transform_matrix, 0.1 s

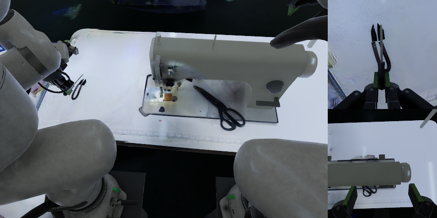R 351 -289 399, 48 -1 -88, -3 -100 0, 91. L 355 410 52, 10 -3 -99, -39 -92 -1, 14. Camera -105 0 723, 51 6 -86, 6 -100 -3
right matrix: 0.876 -0.026 0.481 0.351 -0.024 -1.000 -0.010 -0.289 0.481 -0.003 -0.877 0.399; gripper: 0.091
left matrix: 0.915 -0.391 0.102 0.355 -0.390 -0.920 -0.030 0.410 0.105 -0.012 -0.994 0.052; gripper: 0.014

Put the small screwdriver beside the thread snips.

left matrix: 0.951 -0.296 0.095 0.360 -0.295 -0.955 -0.021 0.450 0.097 -0.009 -0.995 0.046; gripper: 0.000
